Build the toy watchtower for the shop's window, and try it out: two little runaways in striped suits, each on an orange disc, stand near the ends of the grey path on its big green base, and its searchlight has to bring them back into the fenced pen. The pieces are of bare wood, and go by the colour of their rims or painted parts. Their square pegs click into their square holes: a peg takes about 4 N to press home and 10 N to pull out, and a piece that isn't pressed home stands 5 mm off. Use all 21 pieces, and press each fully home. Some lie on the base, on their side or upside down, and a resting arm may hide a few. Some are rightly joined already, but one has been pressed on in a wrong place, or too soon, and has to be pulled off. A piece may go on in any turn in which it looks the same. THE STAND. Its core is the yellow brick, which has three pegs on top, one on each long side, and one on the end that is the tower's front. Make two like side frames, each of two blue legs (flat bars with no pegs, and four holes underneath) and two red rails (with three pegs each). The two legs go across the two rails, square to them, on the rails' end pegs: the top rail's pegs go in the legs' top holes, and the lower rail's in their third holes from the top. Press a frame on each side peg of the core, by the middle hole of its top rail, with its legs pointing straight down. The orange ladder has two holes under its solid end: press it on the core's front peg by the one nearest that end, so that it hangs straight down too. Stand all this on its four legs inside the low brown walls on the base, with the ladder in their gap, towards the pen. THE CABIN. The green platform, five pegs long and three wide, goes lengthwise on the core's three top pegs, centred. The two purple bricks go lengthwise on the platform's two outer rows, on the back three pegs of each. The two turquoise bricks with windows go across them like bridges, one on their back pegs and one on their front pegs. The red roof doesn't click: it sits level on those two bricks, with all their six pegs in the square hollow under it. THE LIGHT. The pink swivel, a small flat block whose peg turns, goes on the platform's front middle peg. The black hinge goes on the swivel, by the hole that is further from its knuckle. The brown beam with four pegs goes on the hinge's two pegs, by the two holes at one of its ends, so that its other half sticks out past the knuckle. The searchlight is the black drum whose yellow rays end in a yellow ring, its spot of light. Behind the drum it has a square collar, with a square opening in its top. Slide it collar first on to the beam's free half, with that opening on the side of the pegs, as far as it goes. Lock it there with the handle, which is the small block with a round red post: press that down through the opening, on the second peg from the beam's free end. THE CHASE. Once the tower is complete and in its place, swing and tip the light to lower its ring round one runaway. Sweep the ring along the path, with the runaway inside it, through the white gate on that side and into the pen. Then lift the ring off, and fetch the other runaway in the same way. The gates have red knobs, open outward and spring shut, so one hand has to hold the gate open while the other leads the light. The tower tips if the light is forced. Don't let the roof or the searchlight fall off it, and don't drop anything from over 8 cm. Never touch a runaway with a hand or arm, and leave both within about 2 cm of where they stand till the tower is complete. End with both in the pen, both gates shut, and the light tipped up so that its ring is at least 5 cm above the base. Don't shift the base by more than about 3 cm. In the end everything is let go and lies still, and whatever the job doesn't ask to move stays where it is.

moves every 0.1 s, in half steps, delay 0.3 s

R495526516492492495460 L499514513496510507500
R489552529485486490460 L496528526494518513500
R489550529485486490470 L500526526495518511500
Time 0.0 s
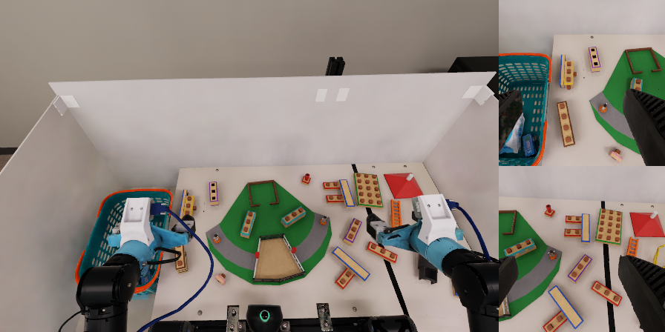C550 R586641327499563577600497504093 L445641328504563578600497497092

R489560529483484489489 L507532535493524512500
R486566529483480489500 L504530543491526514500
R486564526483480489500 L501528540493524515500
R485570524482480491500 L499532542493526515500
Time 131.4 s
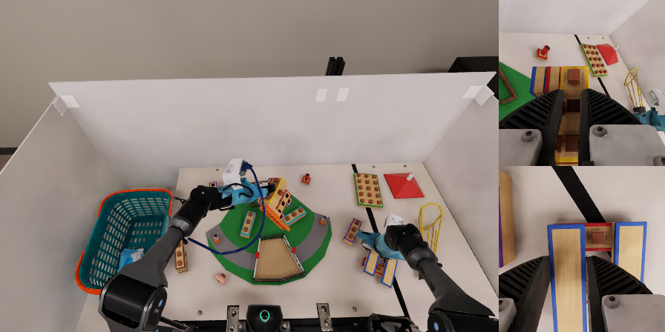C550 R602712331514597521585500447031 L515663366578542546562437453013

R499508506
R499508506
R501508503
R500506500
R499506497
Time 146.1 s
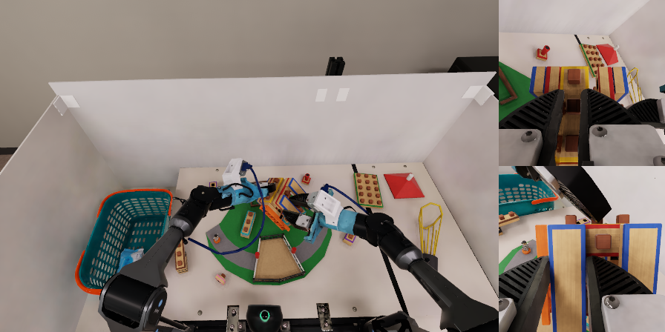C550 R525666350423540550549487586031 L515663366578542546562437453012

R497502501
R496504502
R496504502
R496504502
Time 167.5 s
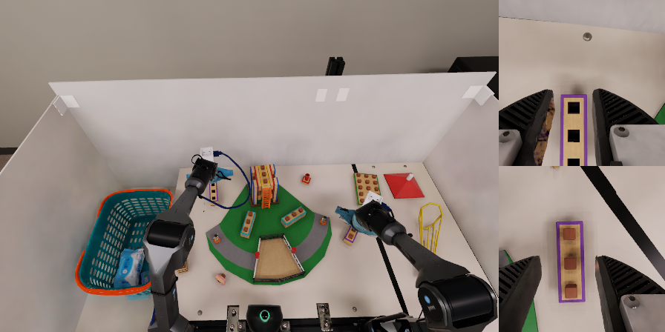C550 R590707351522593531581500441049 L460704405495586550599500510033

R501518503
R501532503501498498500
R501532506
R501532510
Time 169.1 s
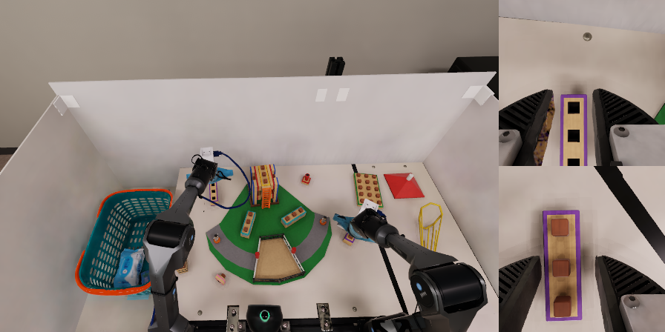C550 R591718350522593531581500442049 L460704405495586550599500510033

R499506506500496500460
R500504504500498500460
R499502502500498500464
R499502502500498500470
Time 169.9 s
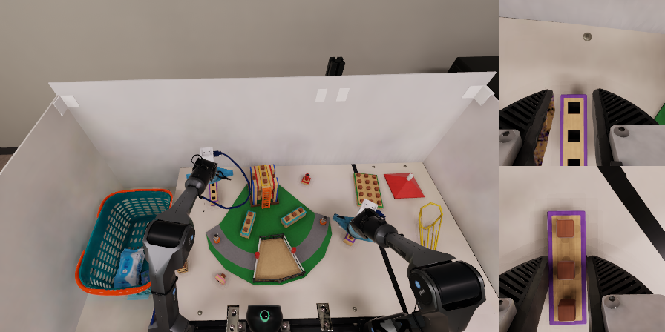C550 R591718351522592531582500442031 L460704405495586550599500510033

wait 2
R498472511498496499490
R497442519498494499490
R503436544498492499490
R510440563498492499490
R516450572497492501490
R520462577497490501490
R523470576497490501490
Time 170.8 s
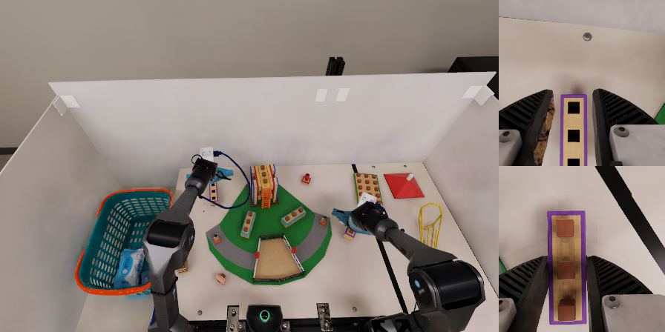C550 R590713356522593531584498446031 L460704405495586550599500510033

R525472577499490502490
R527474578499488502490
R528472579501486503490
R529472577501486503490
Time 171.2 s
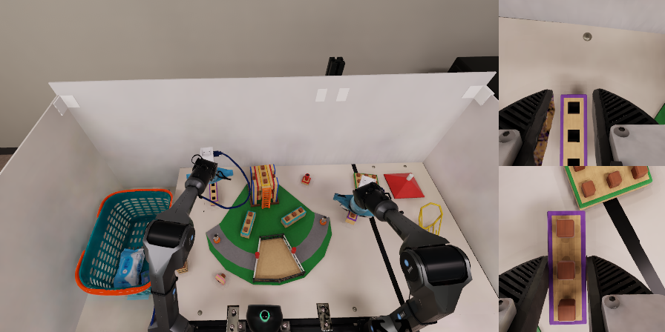C550 R594709369520593531588497452031 L460704405495586550599500510033

R529472577501484503490
R532472577502484504490
R533472575503482502490
R533472575503484502490
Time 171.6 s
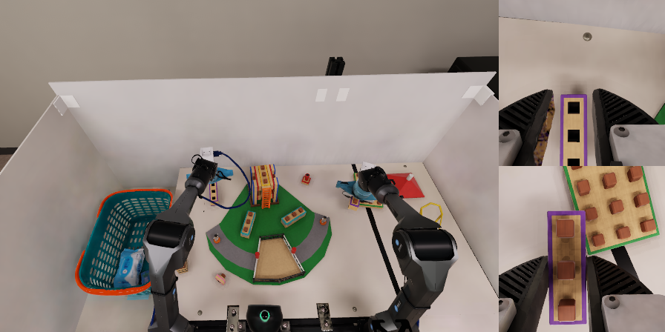C550 R599708383517593531591497459031 L460704405495586550599500510033

R532472570503484502490
R527474559505486503490
R521474549505490503490
R511474531505494503490
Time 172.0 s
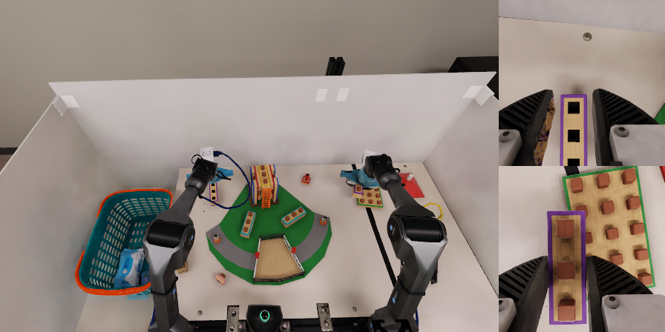C550 R605708397513593533595497470031 L460704405495586550599500510033

R509480522505492503490
R508486517505490503490
R511490516505490503490
R510488518508492503490
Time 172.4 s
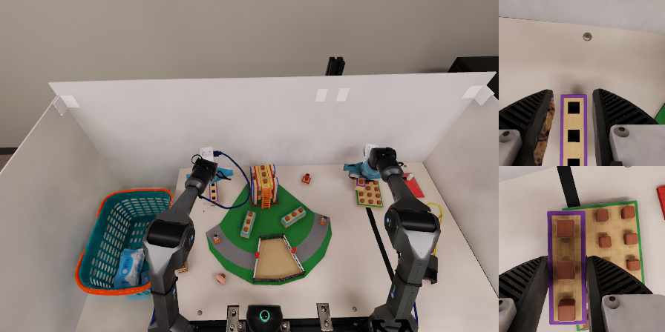C550 R609708403511593534597498474031 L460704405495586550599500510033

R509484520510492504490
R508480521511492502490
R508480521511492502490
R507482519509494501490
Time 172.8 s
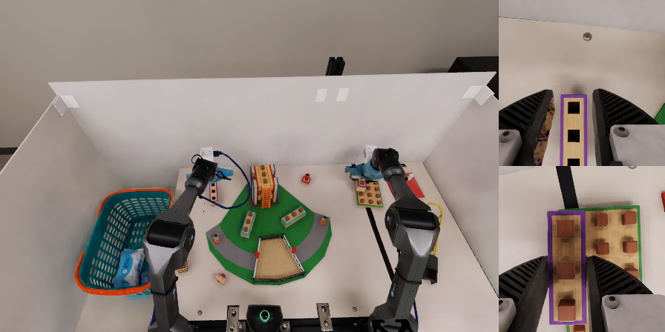C550 R611711404509594534598498480031 L460704405495586550599500510033

R505480515508496503490
R501480510505498503490
R500480507
R499478506
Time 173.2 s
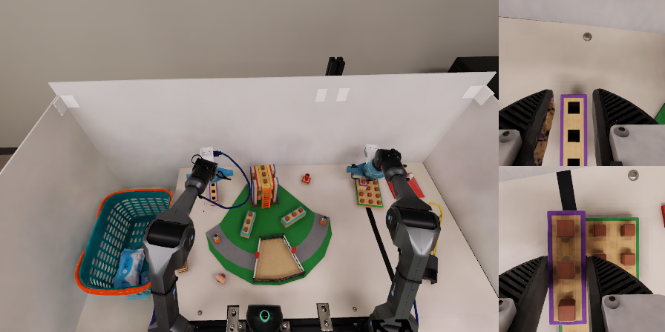C550 R612712406507593537599499484031 L460704405495586550599500510033

R499472506505502503490
R499470506506502501490
R499474506506502501490
R500476504
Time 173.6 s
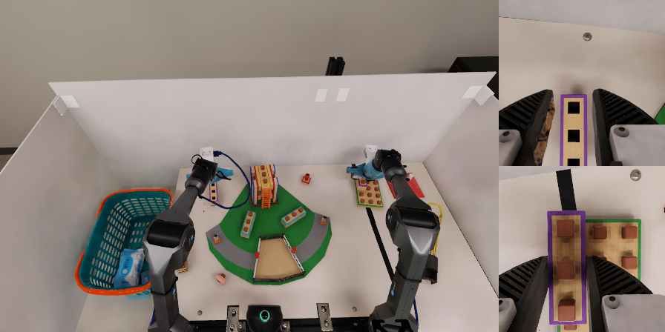C550 R612713407507593537599499484031 L460704405495586550599500510033

R498482503
R499488502
hold
hold
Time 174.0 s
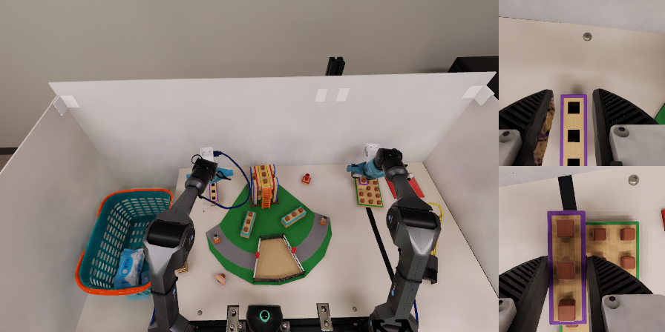C550 R612711407506592538599500484031 L460704405495586550599500510033

hold
R501508498
R501512494
R501512494
R501512494
R500508496
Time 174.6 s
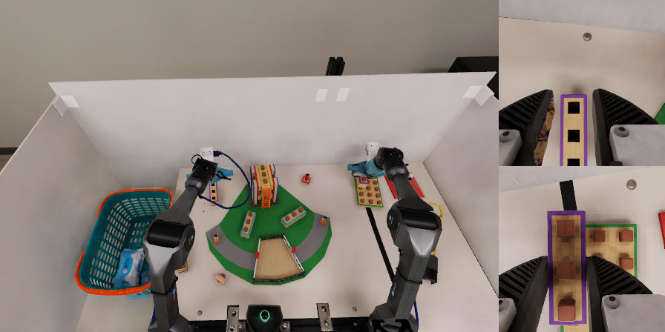C550 R612709407506592539599500484031 L460704405495586550599500510033

R501506498
R501506498
R501506498
R499506497
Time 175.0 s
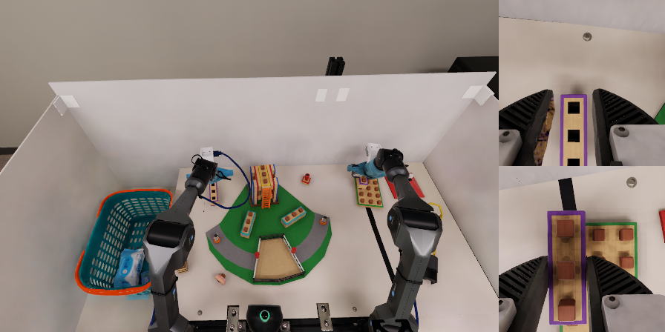C550 R612710407506592539599500484031 L460704405495586550599500510033

R499504497
hold
hold
hold
R500502500
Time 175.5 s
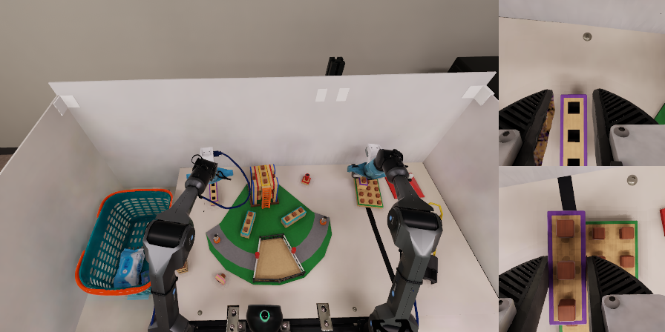C550 R612711407506592539599500484031 L460704405495586550599500510033

R498506499
R499508497
R499510497499498502490
R499508497
R499506497
R498506496
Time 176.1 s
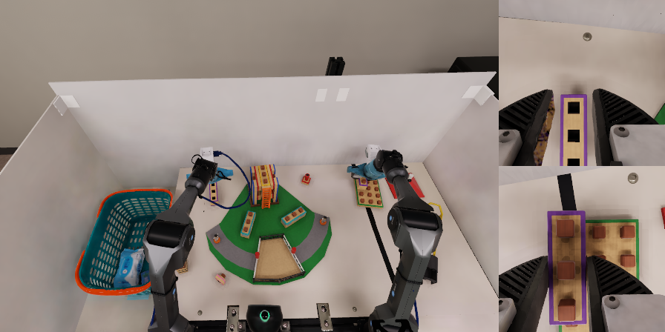C550 R612712406506592539599500484031 L460704405495586550599500510033

R493506496
R500506493
R507506493498500496490
R503512495
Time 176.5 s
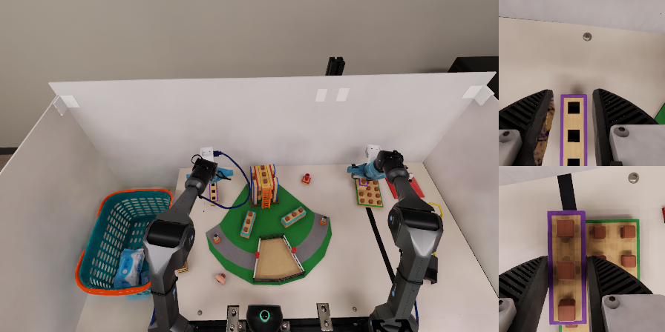C550 R612712406506592540599501484031 L460704405495586550599500510033

R498520499497500501490
R494546487492498502490
R492574471485498502490
R492588464481500504490
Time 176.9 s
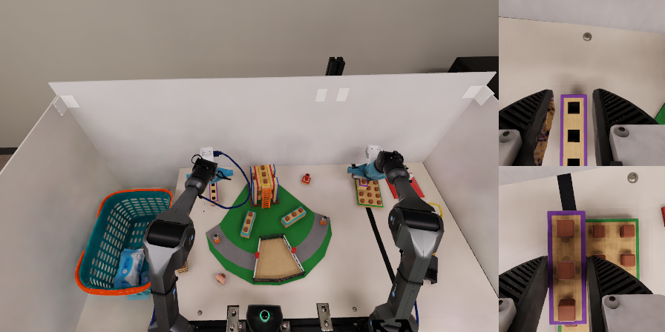C550 R612712406506591540599501484031 L460704405495586550599500510033

R491596454476500508490
R491618440469498511490
R490614449462498507490
R486610458457498504490
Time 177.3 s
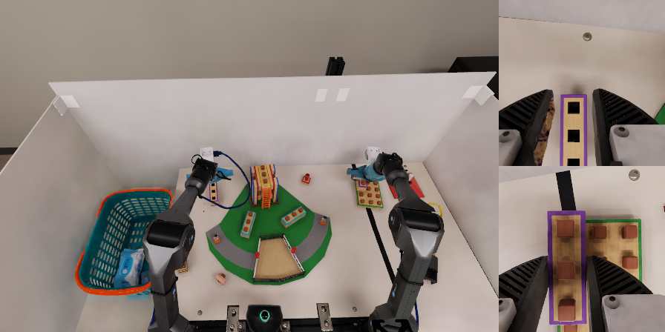C550 R612713406506591541599501484031 L460704405495586550599500510033

R483608456460498501490
R483606449467498496490
R490576463481498497490
R497548479488500500490
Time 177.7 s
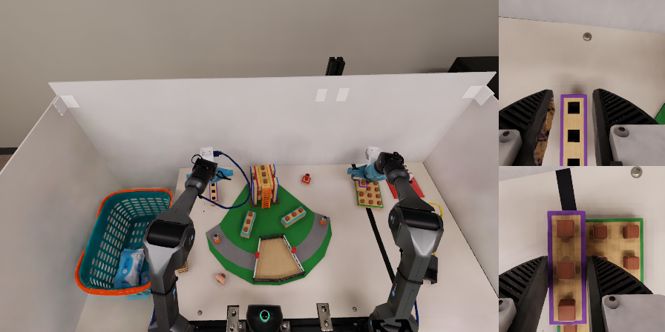C550 R612714406504592538599502484031 L460704405495586550599500510033

R500524493493500503490
R502504504501500503490
R500510504
R499514502
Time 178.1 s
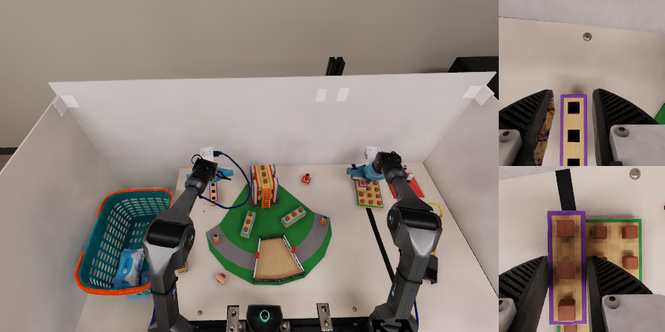C550 R612713406507592539599499484031 L460704405495586550599500510033

R499512502
R499514502
R499514502
R499514502
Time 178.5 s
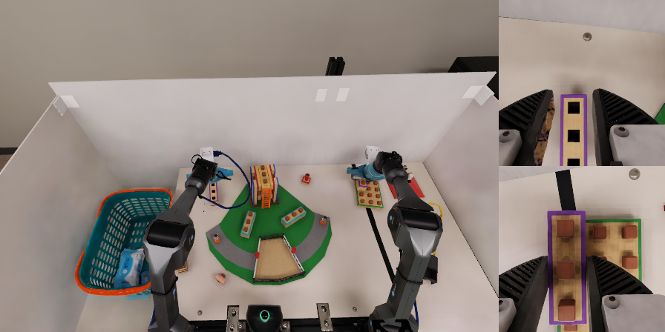C550 R612713406506592539599500483031 L460704405495586550599500510033

R499512502
R499512502
R499512502
R499510502
R500510500
R498510499
R499510497
R499508497
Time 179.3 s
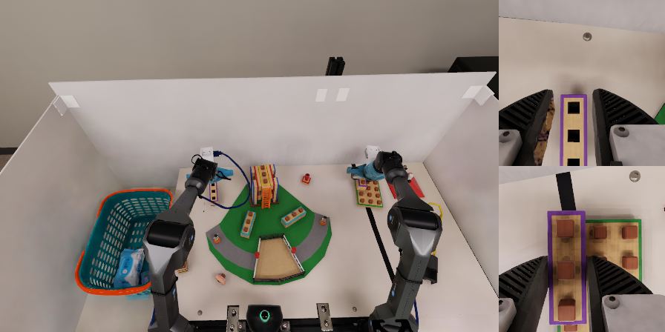C550 R612713407506592539599501483031 L460704405495586550599500510033

R499508497
R499508497
R499508497
R499508497
R499506497
R499508497
R499508497
R499506497
R496532481493498500490
R493558465489498503490
R490578451486500503490
R486576458479498499490
R481572467470498495490
R491572469466500502490
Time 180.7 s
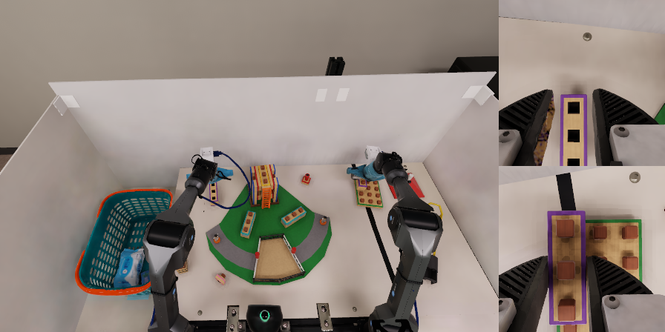C550 R612714407506591541599501484031 L460704405495586550599500510033

R499572471464500508490
R497588448472500515490
R493606425478500517490
R491612416480500513490
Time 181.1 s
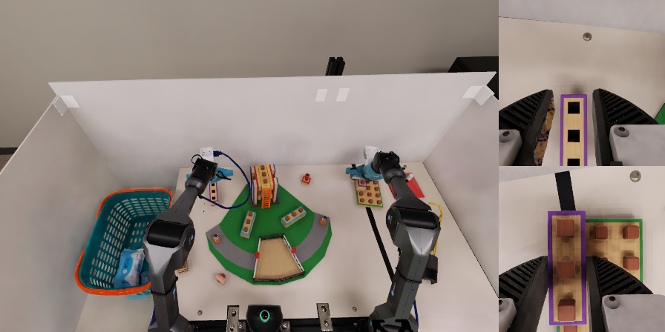C550 R612715407508592538599499484031 L460704405495586550599500510033

R489608432467500508490
R486606447450498501490
R480606438452498498490
R480602431462502493490
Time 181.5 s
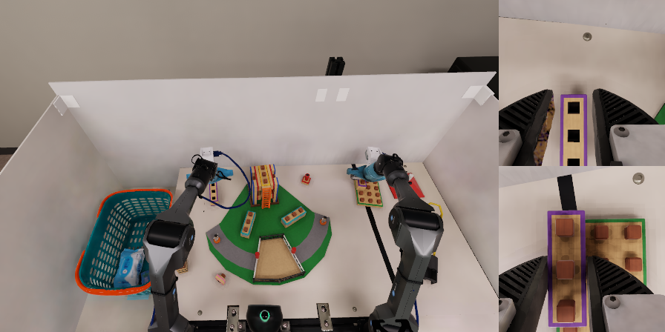C550 R612715408504590543599503484032 L460704405495586550599500510033

R486572447479502496490
R495540464487502501490
R499512478493500503490
R504486493500500504490
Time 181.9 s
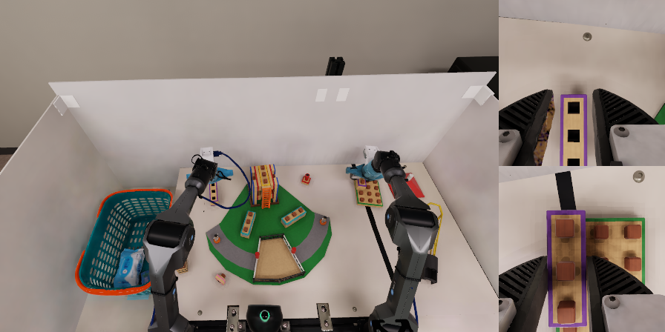C550 R612715408507592538599499484031 L460704405495586550599500510033

R499490490
R500494488
R497494489
R497494489
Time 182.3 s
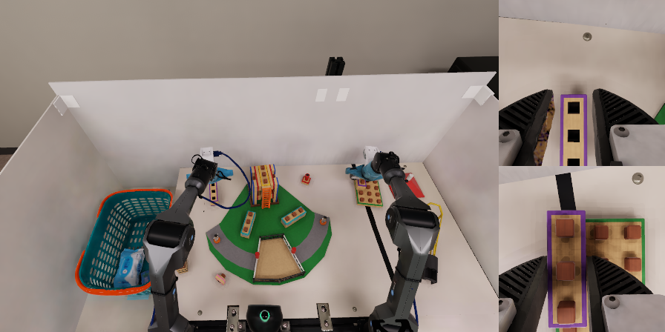C550 R612715408507592540599500484031 L460704405495586550599500510033

R497494489
R497494489
R499494490
R499494490
R500494493
R500494493
R499494494
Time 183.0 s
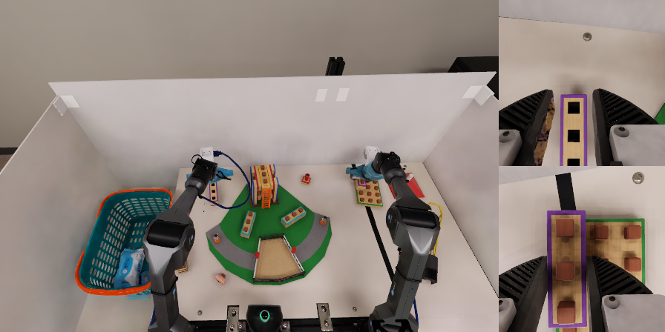C550 R612715408506592540599500484031 L460704405495586550599500510033

R500494496
R501496498
R502496501
R502496501
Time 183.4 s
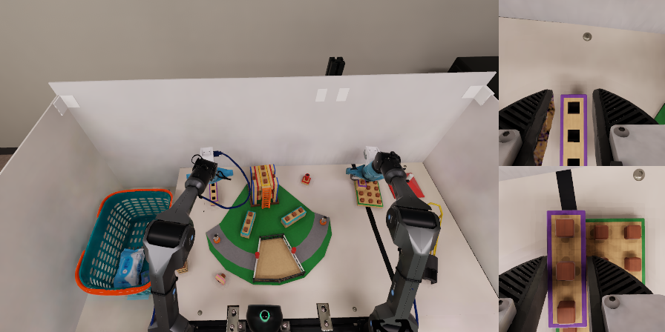C550 R612715407506592538599500484031 L460704405495586550599500510033

R501496503
hold
hold
hold
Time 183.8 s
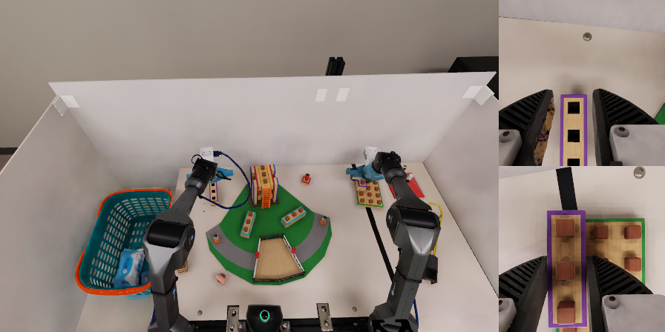C550 R612715406506592538599500484031 L460704405495586550599500510033

R501494503
R502490504503500499490
R500456500503494499490
R498420499504488500490
R485408483506474499490
R474402474511462497490
R461424461514460497490
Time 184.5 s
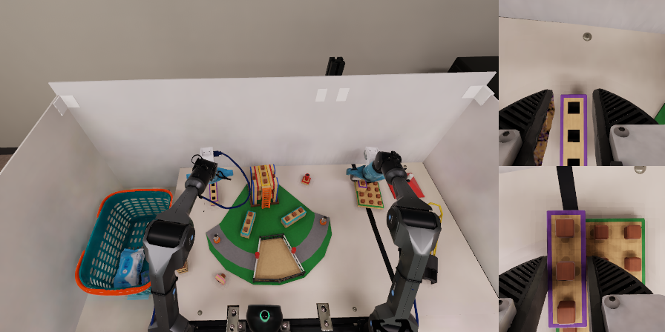C550 R612714405505593535599501485031 L460704405495586550599500510033

R453454451512464496490
R449474446511468497490
R464478470511478497490
R464478475514480497490
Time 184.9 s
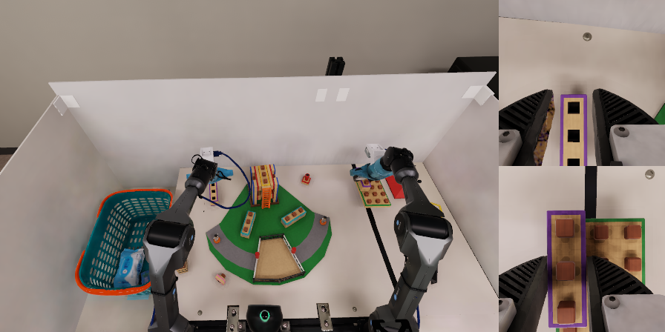C550 R607703397497594535600502503031 L460704405495586550599500510033

R460478470515478495490
R451482458514476497490
R462482474514480497490
R464494475514474497490
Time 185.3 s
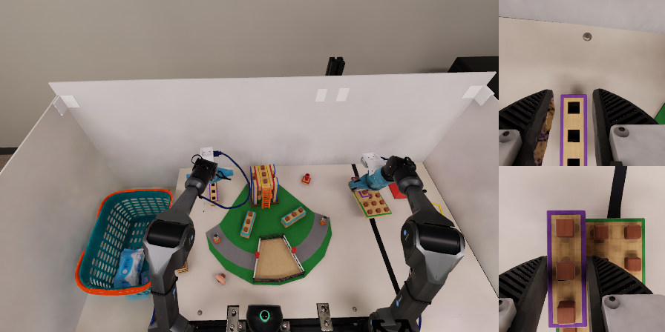C550 R600703385491594534599503517031 L460704405495586550599500510033

R465502476515468498490
R471504482514470497490
R482514498514476497490
R494518513514486497490
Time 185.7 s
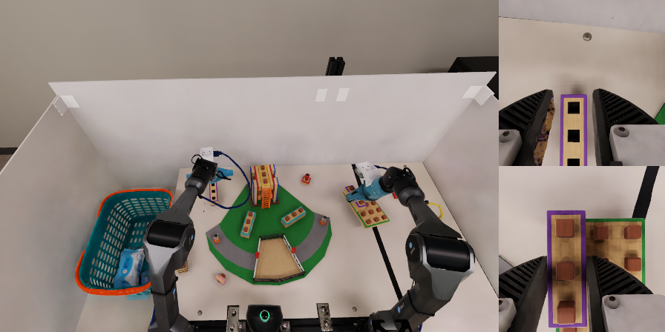C550 R594704376487594533596503528031 L460704405495586550599500510033

R499520521514490497490
R502520520512492496490
R504518519511494497490
R506516520509496496490
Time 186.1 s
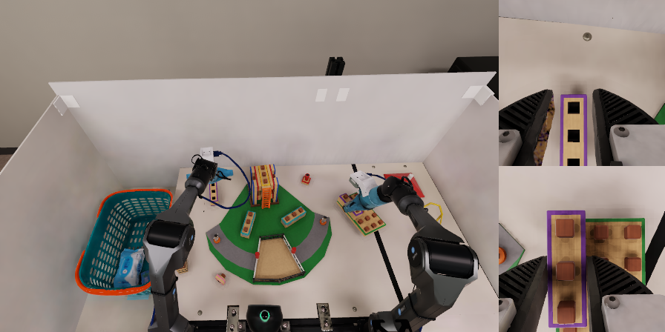C550 R590709372482593532591504541031 L460704405495586550599500510033

R506512520508496498490
R508510521509498496490
R507510519509498496490
R507510519509498496490
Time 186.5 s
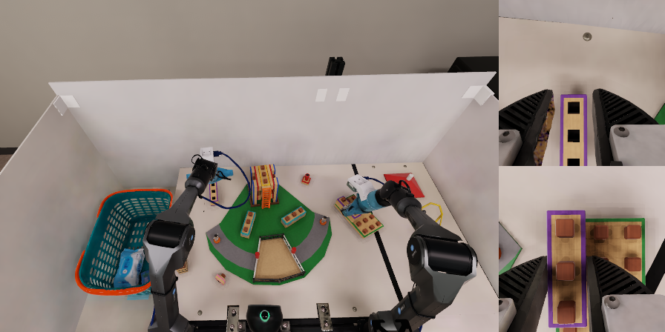C550 R589713371480593532589503545031 L460704405495586550599500510033

R507506519508498498490
R505504518506500499490
R507504516
R507504516
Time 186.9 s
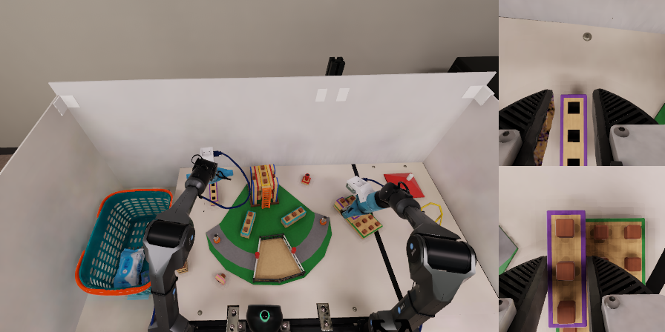C550 R589715372480592533588502547031 L460704405495586550599500510033

R507504516
R507504516
R506502513
R505502510
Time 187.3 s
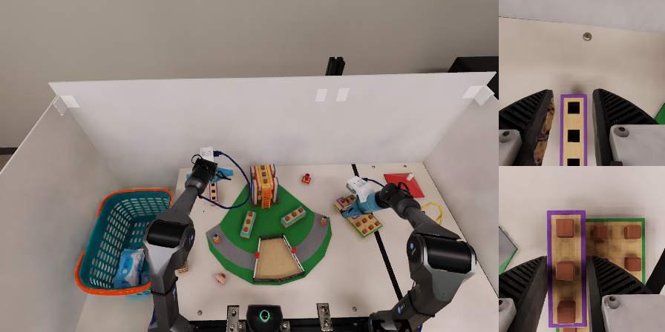C550 R589715372480592534588502547031 L460704405495586550599500510033

R505502508
R503502507
R502500504
hold
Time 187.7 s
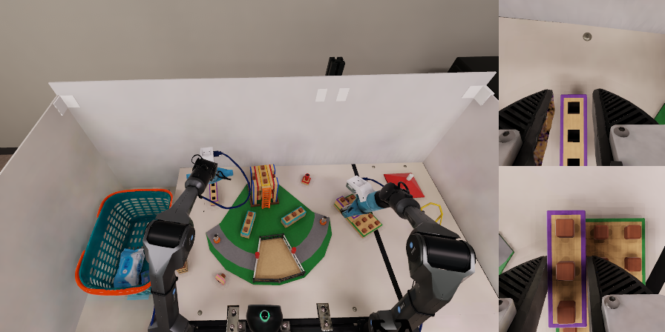C550 R590715373480592535588501547031 L460704405495586550599500510033

hold
hold
R500500500500500500514 L497504498500500500516
R499502497500500500513 L493508496500500500516
R501486498500500500511 L493506496500500500509
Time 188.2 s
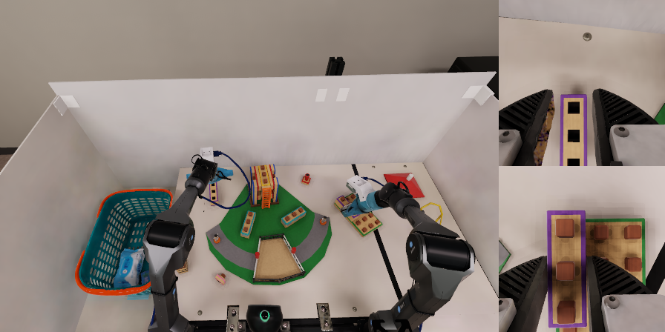C550 R590715374480591535588501547031 L460704405495586550599500510033

R501472498 L496500500
R502462497 L496494502
R499456494 L498492503
R498454492 L498492503
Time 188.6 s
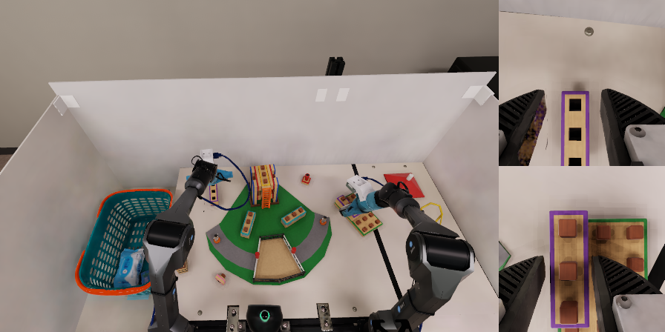C550 R590715374480591536589501546042 L459706404495587549599500510049

R496458491 L499492502
R496462491 L499492502
R498464492 L499494502
R498466492
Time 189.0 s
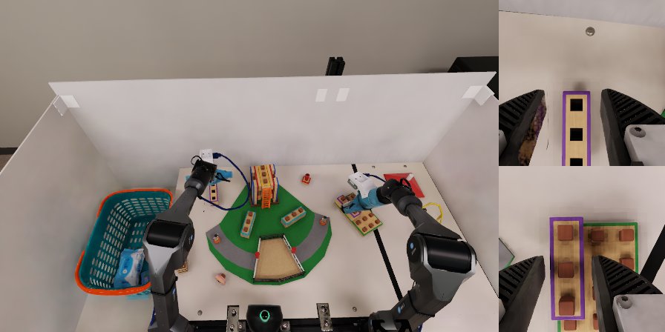C550 R590711375481591536589501546042 L459706404495587549599500511049

R498464492
R498468492
R498474492
R498480492
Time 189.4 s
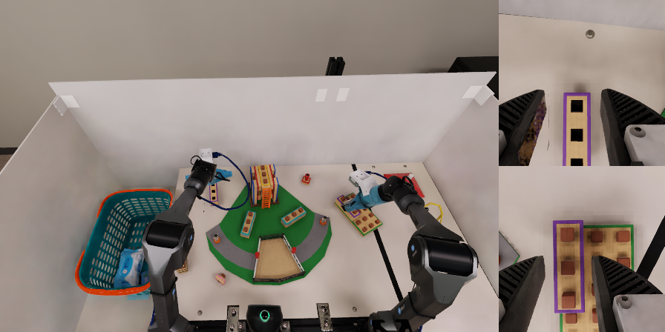C550 R590708375480591535589501546042 L459705405495586550599500511049

R498482492
R498482492
R499486494
R499492497
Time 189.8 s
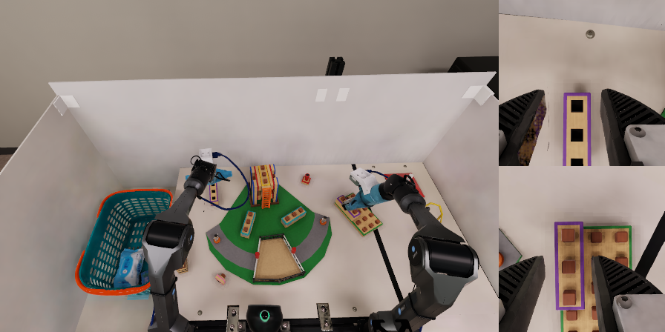C550 R590706374480591535589501546042 L459705405495586550599500510049

hold
hold
hold
L502520501
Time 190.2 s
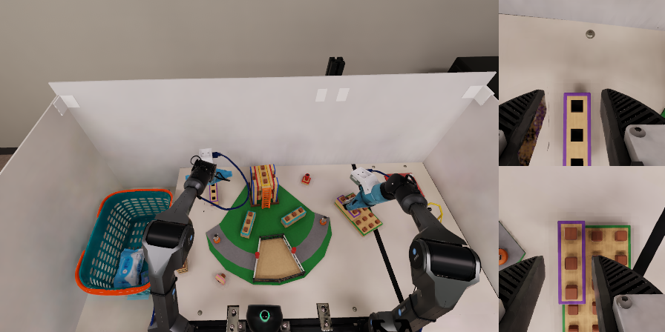C550 R590704374480591535588501547042 L459705405495586550599500510049

L502534501
L503536499
L500540500
L500540500
L500540500
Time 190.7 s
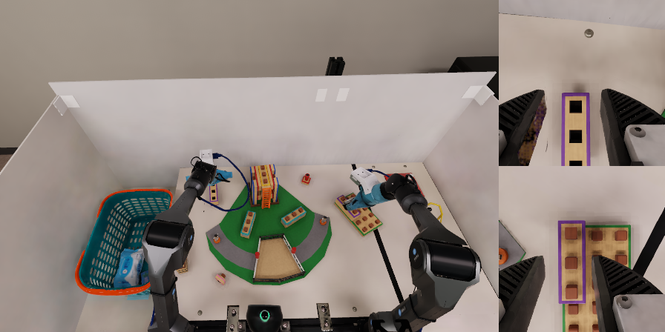C550 R590704374480591535588501547042 L459707405496586551600499510049

L498538499
L497536501
L497534501
L500532500
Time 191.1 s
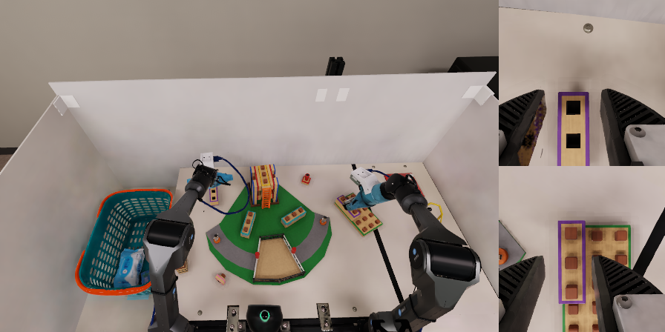C550 R590704374480591535588501547042 L460711405496586551599499510049

L498530499
L498526499
L498522499
L498520499
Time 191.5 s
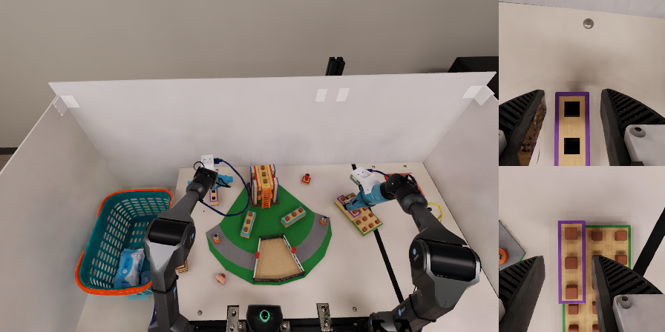C550 R590704374480591535588501547042 L460714405496586551599499510049

L498518499
L498516499
L498514499496500502460
L498508499497500501460
